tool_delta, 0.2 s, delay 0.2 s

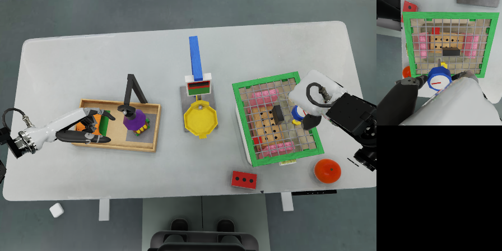R 236 664 232, 7 100 4, -19 -2 98, 39, tips 32 95 226, 41 153 226, 11 109 168, -6 123 161, -22 138 155. L -227 667 187, 94 33 -13, -5 48 88, 59, tips -47 84 231, -57 161 227, -16 105 170, 1 120 164, 17 134 159. Camera 869, -5 96 29, 100 5 0

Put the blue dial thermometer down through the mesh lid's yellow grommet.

R489507502500492500483t500500500i500500500l500500500 L500500500500500500504t500500500i500500500m500500500
